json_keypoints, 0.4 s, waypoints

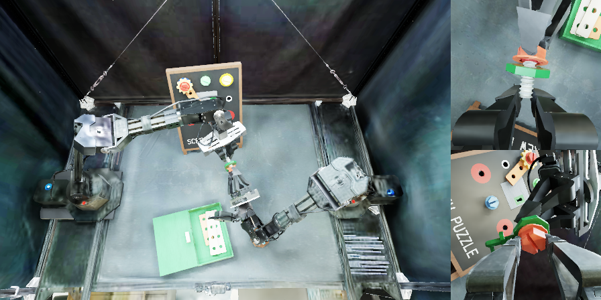R 22 -49 183, 89 40 24, -10 -35 93, 23. L 66 -31 185, -18 -11 -98, -53 85 1, 7. Camera -286 -20 962, 44 -1 -90, -1 -100 0
{"right": {"points": [-84.0, -96.2, 154.5, 24.5, -41.2, 163.2, 20.3, -56.3, 203.5]}, "left": {"points": [88.4, -17.8, 302.2, 59.3, -19.3, 185.0, 73.5, -42.2, 184.9]}}

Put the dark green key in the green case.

{"right": {"points": [-77.8, -94.5, 158.0, 30.5, -45.4, 177.1, 28.6, -52.4, 195.7]}, "left": {"points": [81.5, -23.0, 300.4, 51.5, -16.3, 182.7, 72.1, -50.1, 182.2]}}
